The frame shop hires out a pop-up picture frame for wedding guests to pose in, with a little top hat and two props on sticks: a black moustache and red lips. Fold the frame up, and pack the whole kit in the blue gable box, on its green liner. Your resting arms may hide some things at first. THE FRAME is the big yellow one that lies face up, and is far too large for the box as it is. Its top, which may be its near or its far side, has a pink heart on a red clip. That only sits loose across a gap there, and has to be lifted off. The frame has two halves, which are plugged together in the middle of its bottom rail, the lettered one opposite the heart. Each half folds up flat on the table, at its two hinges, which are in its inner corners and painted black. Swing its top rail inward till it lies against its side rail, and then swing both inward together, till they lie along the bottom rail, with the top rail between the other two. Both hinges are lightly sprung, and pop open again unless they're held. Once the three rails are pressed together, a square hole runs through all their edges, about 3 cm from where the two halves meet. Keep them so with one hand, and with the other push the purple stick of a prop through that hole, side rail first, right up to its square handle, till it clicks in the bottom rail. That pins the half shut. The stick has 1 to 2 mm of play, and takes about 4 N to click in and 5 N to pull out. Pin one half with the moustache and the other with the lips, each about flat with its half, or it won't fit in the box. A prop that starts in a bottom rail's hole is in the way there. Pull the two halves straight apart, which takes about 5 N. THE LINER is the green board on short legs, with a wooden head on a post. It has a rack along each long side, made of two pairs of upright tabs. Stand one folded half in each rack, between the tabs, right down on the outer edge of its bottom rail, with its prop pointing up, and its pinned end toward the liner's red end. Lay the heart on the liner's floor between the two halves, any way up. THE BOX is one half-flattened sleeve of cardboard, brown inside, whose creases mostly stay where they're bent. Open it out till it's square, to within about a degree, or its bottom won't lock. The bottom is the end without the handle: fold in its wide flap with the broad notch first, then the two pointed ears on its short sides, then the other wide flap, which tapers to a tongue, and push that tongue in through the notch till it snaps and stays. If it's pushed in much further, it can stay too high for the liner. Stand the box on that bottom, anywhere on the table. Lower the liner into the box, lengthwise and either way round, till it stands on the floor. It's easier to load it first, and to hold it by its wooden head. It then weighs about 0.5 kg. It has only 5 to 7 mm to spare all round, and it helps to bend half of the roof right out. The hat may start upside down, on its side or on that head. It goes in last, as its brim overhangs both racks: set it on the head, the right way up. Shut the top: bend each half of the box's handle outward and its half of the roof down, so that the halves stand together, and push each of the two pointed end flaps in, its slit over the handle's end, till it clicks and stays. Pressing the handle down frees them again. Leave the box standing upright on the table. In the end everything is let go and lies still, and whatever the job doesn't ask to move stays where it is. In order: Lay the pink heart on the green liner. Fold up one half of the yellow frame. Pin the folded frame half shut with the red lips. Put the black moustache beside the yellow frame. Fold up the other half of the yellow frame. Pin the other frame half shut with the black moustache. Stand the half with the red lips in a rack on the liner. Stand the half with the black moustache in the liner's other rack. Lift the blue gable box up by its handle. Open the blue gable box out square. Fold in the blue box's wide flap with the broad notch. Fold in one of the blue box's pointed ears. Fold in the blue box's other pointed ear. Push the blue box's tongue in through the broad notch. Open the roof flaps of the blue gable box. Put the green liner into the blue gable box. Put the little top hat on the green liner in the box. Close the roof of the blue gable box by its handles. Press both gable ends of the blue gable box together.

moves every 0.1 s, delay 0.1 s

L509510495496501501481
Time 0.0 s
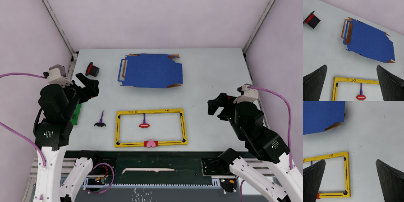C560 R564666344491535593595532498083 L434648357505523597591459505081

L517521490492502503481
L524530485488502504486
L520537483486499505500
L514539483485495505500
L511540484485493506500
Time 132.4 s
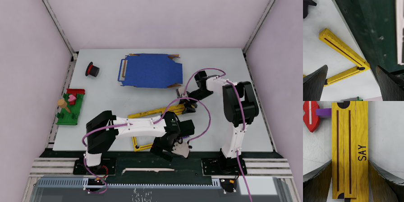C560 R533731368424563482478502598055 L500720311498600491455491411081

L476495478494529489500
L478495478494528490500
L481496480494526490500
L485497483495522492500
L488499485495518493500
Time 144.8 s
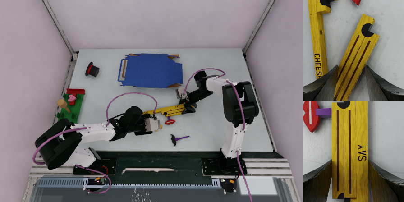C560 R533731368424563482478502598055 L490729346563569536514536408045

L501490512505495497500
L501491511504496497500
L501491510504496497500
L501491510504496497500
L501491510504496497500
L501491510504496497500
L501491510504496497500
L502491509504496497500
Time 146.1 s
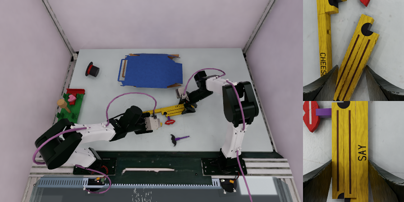C560 R533731368424563482478502598055 L490728348563567540517539409045

L501495504
L501495504
L501495504
L501495504
L501495503
L501496503
L501496502
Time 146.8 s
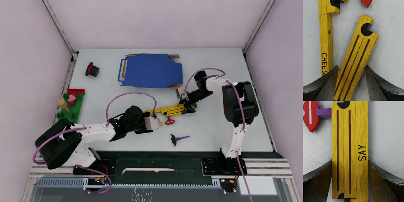C560 R533731368424563482478502598055 L490728348563566541517539410045

L501496502
L501497502
L501497502
L501497502
L500497502
L500497501
L500497501
L501497501
L501497501
L501497501
L494497509497500498518
L488497517494500497518
L486497521492500497529
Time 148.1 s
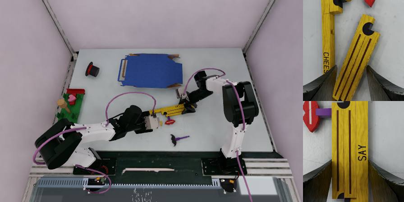C560 R533731368424563482478502598055 L488728351562566543521538410061

L493497517492503497516
L500499512491506498516
L501504509489507499506
L502505505491507500500
L502504500494506501500
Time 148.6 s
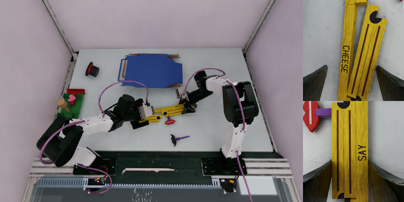C560 R533731368424563482478502598055 L484726360564566539525529408082

L501506494493507497500
L498507493490507494500
L496508493488506490500
L496509492487507488500
L498509490487507487500
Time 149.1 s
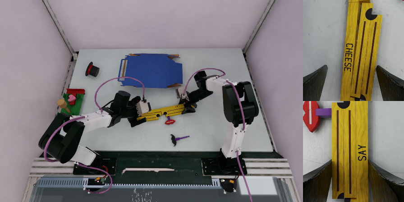C560 R533731368424563482478502598055 L482727361571563532526519405082

L498510489486508486500
L499510488487507487500
L500510487488507488500
L501508487491506491500
L502507488492506492500
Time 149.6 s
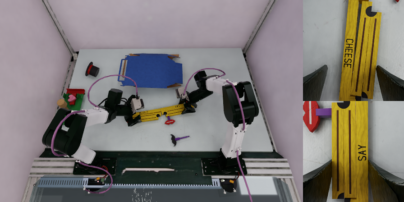C560 R533731368424563482478502598055 L480728360579556524525506403082

L502506489493505494500
L502506490494505495500
L502505490495504497500
L502504491495504498500
L502504491496504498500
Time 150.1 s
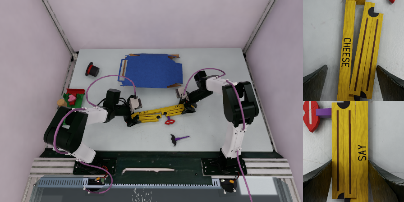C560 R533731368424563482478502598055 L480728360582553521524502403082

L502504491496504498500
L502504491496504498500
L502504491496504498500
L502504491496503498500
L502504491496503499500
L502504492496503499500
L502504492496503499500
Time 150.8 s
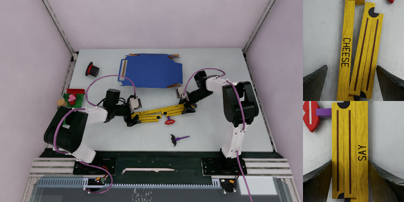C560 R533731368424563482478502598055 L480728360582553521523502403082

L502504492496503499500
L502504492496503499500
L502504492496503499500
L502504492497503499500
L501503495
L501501497
L500501498
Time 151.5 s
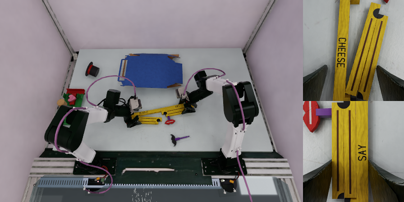C560 R533731369424563482478502598055 L480729358583553517521499402082

hold
hold
L500500499500500500460
L500500499500500500460
L500501500500500501460
L499501500500500501460
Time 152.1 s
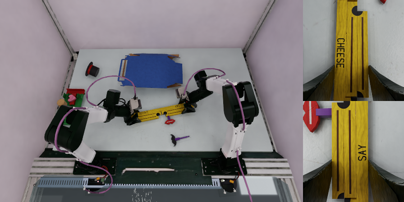C560 R533731369424563482478501598055 L481729358584552517520498402054

L499501500500499501460
L499501500500499501460
hold
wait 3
R500500499500500500524
R500500499500500500524
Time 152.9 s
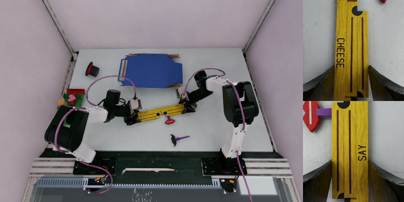C560 R533731369424563482478501598055 L481729358584552517520499402054

R500500499499500500523
hold
hold
hold
hold
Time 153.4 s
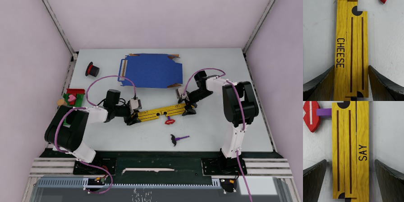C560 R533731369424563482478502598078 L481729358584552517520499402054

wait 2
R499485499
R499470497501500499500
R498460497502500498500
R497455492505500491460
R495457484507500485460
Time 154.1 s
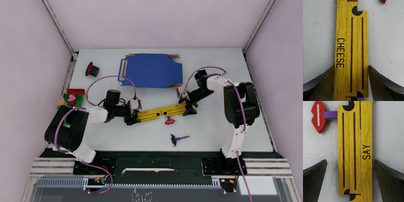C560 R534725367426564482479503598067 L481729358584552517520499402054

R492469471507499479463
R492481465506500475490
R497494461505501473494
R501503460504503472500
R503506462505504471500
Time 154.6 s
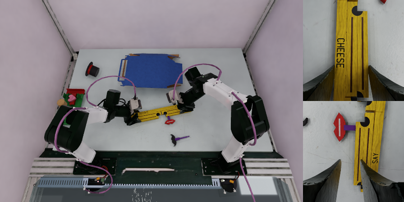C560 R529716355446583484473501596031 L481729358584552517520499402054

R503505464507504471500
R503503465508505472500
R504502466509505472500
R505502466509505473500 L500499502500504500490
R505502466510505473500 L500498504500507500490
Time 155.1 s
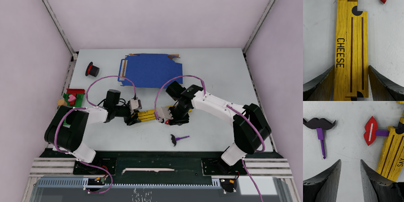C560 R526718339477597489471504596031 L481729358584552517520499402054

R505505468510505473500 L500497506499510500490
R504507471510506473500 L500498508499512500490
R504507482508506480500 L501498506499510499490
R502509490508506484500 L501499505500511498490
R501509495508505489500 L502499503500512497490
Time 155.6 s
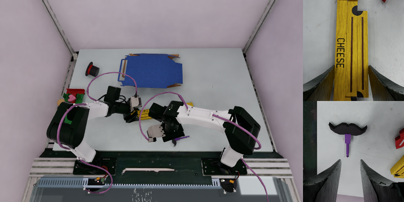C560 R527722327506600496473506596031 L480728361583555510512500401054

R499508497507503492500 L502499503499511497490
R497511499506502495500 L503499502498512497490
R497510502505502498500 L504499500498511496490
R497511503505501500500 L504499500498511496490
R497511502504501500500 L504500498498510496490
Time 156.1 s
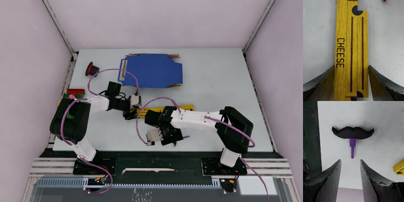C560 R526724325511599498476505597031 L479728363583556504505501400054

R499512501503500500500 L504500499498512496490
R499512501 L504501500498513495490
R500510501 L504502500497515495490
R499508501 L504504500497516495490
R500506501 L503503497498513496490
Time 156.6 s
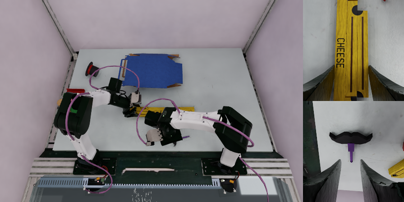C560 R526726326511599499476504597031 L480728366583556495494500400054

R500506501 L503503494498509496490
R500506500 L502502492498506496490
R501506500 L502502493497504496490
R501506500 L502502493496504497490
R501505500 L502502493496504497490
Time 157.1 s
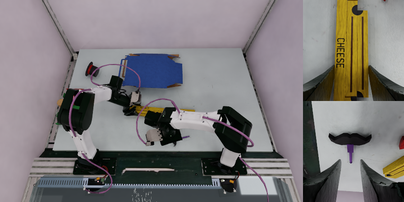C560 R526727326511599499476504597031 L480728366583555492489502401054

R501505500 L502502494497503496490
R501505500 L503502494497503496490
R501505500 L503502495497503496490
R501505500 L503502495497503496490
R501505500 L503502495497503496490
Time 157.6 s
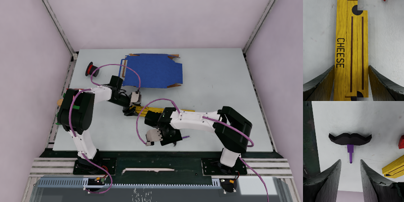C560 R526727326511599499476503597031 L480728366583555492489502401054

R501504500 L503502495497503496490
R500503500 L503502495497503496490
L502501495497503497490
L502501495497502497490
L502500496
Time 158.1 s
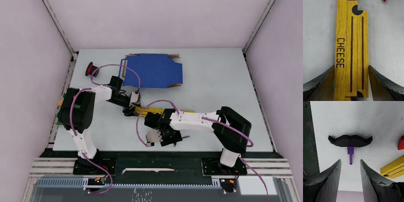C560 R526728326511599500476502597031 L480729365584554489487501401054

L502500497
L502500497
L502500497
L502500497
L502500497
L502500497
L502500497
L502500497
L502500497
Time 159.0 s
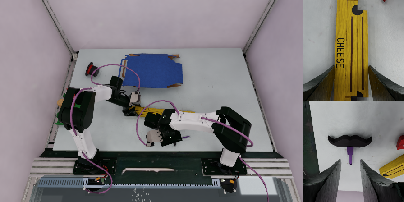C560 R526728326511599501476502597031 L480729365584553489486501401054

R500504500 L502500497
R500507500 L502500497
R499509500500501500500 L502500497
R499510501 L502500497
R497509501 L502500497
R498506501 L501500498
R498505501 L501500498
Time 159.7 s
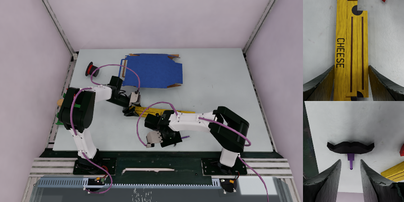C560 R526732325512599500476502597031 L480729365584553489486501401054

R498504501
R498503501500501500500
R499503501
hold
R498500501
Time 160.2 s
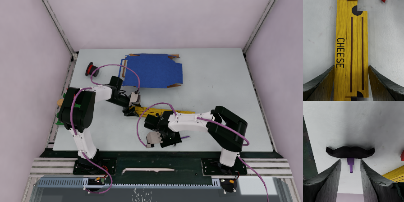C560 R526733325513599500477503597031 L480729365584552489486501401054

R498499501
R498499501
R498499501
R498499501
R498499501
R498499501
R498499501
R498499501
R498499501
R498499501
R498499501
R498499501
R497499501
R496499501
R495498501
R496498500
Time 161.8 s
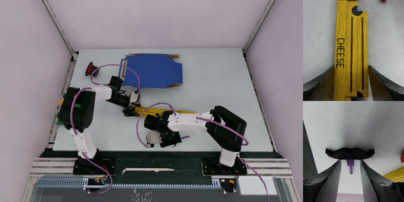C560 R526733326513599500477503597030 L480729365585552488487500401054

R497498500
R499499499
hold
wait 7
R499499500500500501470
R499499500500500501470
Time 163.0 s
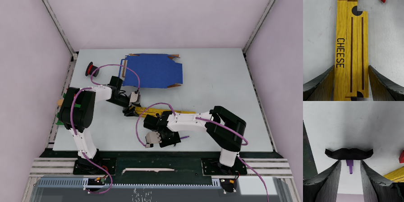C560 R525733325513599500477502597020 L480729365585552488487500401054

R499499500500500501480
R499499500501500500490
R499499501501500500490
R499499501500500501490
hold
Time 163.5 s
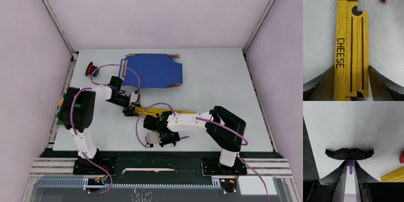C560 R525733325512599501477502597010 L480729365585552488487500401054

hold
hold
hold
R500499502
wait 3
R500493501
R500487500
R494477501501494500490
R490468501501489500490
R486471502500482499490
R484479501500476498490
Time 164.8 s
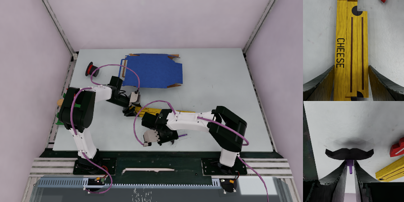C560 R520727327509600502472500596010 L480729365585552488487500401054

R485489499500471496490
R485495499500469495490
R483500500500469494490
R481503501500468494490
R480505501500468494490
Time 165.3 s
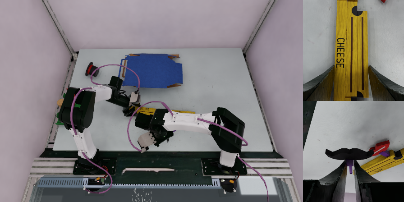C560 R512723328507600507443498582010 L480729365585552488487500401054

R480505501500468495490
R480506502500468495490
R479507502500468495490
R478509502500468496490
R476510502500467496490
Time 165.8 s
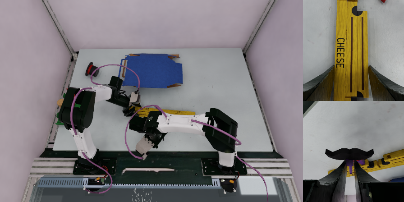C560 R504723330506599509418500558011 L480729365585552488487500401054

R477514502500467497490
R477516502501468497490
R483515501501475498490
R487515502501478498490
R491515503501481498490
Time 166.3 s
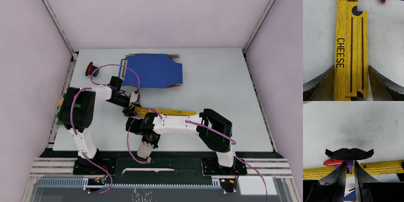C560 R497726332503599511404499528011 L480729365585552488487500401054

R495515501500485497490
R500517502500489496490
R504518503499492495490
R506519505499494495490
R508519504499496495490
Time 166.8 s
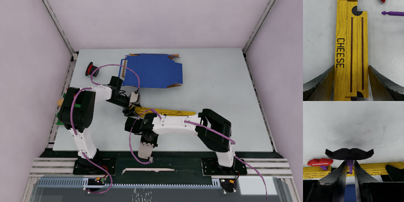C560 R494727333500599512401498517011 L480729365585552488487500401054

R509519504499497495490
R509519503499498495490
R510518501499498494490
R510517500499498494490
R510516498499498494490
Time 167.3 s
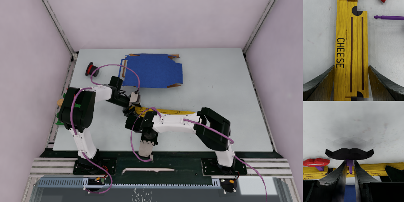C560 R494728335500599513401498516011 L480729365585552488487500401054

R510515498499499495490
R510514498499499495490
R510514497499499495490
R510514497499499495490
R510514497499499495490
R510514497499499495490
R511514497499499494490
R511514497499499494490
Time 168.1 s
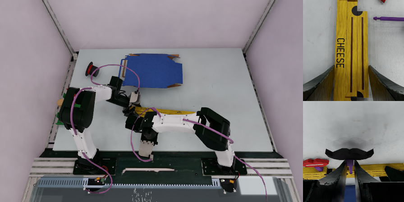C560 R494729336500599513401498516011 L480729365585552488487500401054

R510513497499499495490
R508510498499499496490
R508509498499499496490
R506508498499499496490
R506508498499500497490
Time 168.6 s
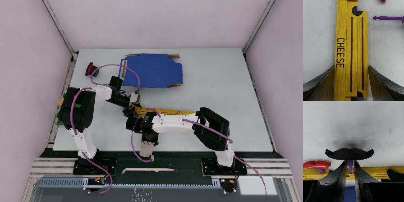C560 R495730335502599512401500515011 L480729365585552488487500401054

R506508498499500497490
R506508498499500497490
R506508498499500497490
R506508498499500497490
R506508498499500497490
R505507499499500497490
R503503499
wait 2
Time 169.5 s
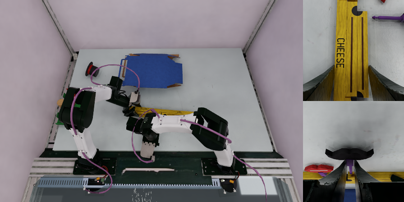C560 R496732335504599512401502515011 L480729365585552488487500401054

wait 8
R498498501
R497498502
R496497503
R496496504
R495496503
R495497502
R496498502
R496498501
R496498502
R496499501
R496499502
R496499501
R496499501
R496499501
R496499502
R496499502
R497499501
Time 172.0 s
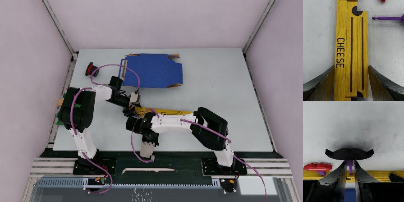C560 R496732335504599512401502515011 L480729365585552488487500401054

R498498501
R498498501
R498498501
R498498501
R498498501
R498499501
R498499501
R498499501
R498499501
R498499500
R499499504
R499500507
R500500510
R500501511
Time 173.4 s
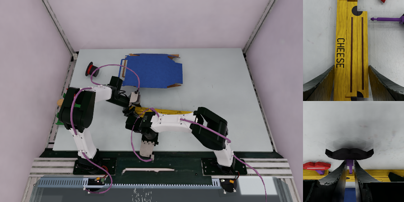C560 R496731337504599512401502515011 L480729365585552488487500401054

R500500508
R499500507
R499499509
R499499508
R498498507
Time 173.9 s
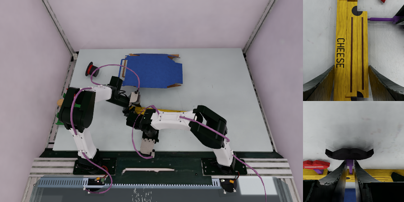C560 R496732340504599511401503515011 L480729365585552488487500401054

R498498504
R497498502
R497498502
R497498502
R498498502
R497498502
R497498501
R497498501
R497498501
R498498502
R498498502
R498498502
R499499509
R500499516 L500501499
R500499522 L500501498
R502500526 L500501498
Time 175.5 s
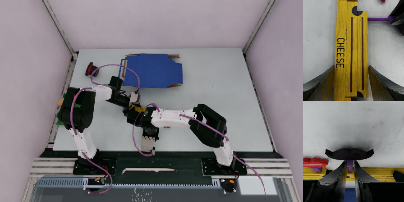C560 R497732343504599511401503515011 L480729365585552488487500401054

R502500525 L499501497
R502500524 L499502498
R501499522505498500490 L499502498
R502499522509498499490 L500502499
R502498523512499499490 L500502499
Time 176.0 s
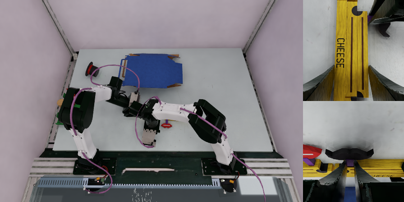C560 R498732350504599511401502515010 L480729364585552488487500401054

R503497527516500498490 L500502499
R503497526515500498490 L500502499
R503497526515500498490 L500502499
R503497525514501499490 L500502498
R503497525514501499490 L500502498
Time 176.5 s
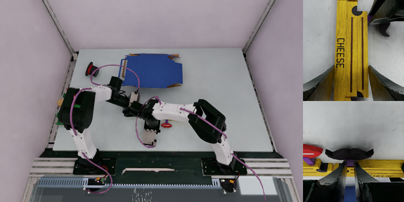C560 R498732351505599512401503513011 L480729365585552489487500401054

R503497525514501499490 L500502498
R503497525514501499490 L500502498
R502498519511501499490 L500501499
R501498515509501500490
R501498511507501500490
R501498511507501500490
R500499509505501500490 L500501500
R500499505503501500490
R500499503502501501490
R499499500500501501490 L500501501
R499500498
hold
R498499499
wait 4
R499500501500502501518
R499500501500502501518
R500500500500501501517
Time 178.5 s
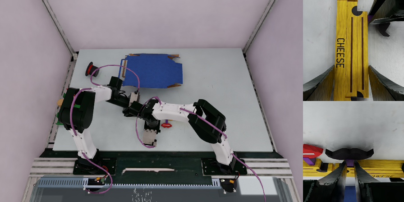C560 R498732351505599512401503514026 L480729365585552489487500401054

hold
hold
hold
hold
hold
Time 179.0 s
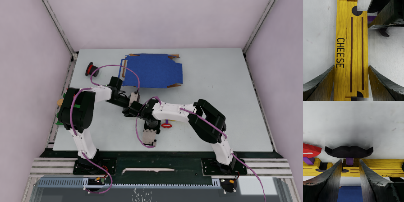C560 R498732351504599512401503514028 L480729364585552488487499401054

hold
R504484500498503502500
R508468500497506503500
R511465501495511507500
R512464501493516511500
